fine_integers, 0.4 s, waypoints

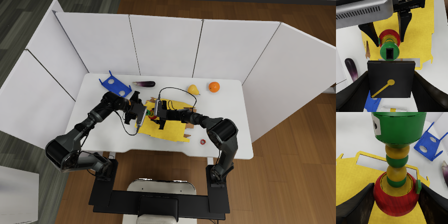R 292 64 154, 26 78 -56, 94 -7 34, 58. L 257 127 271, 30 -29 -91, -89 26 -38, 54. Camera -153 -38 1067, 46 2 -89, 5 -100 1
29245,6429,15402,-16625,-18507,-12059,5757,25674,12710,27061,-17495,24275,-6458,5351

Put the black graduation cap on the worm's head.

29228,6486,15357,-16677,-18474,-12003,4682,25165,10882,27261,-17467,24297,-6490,4832
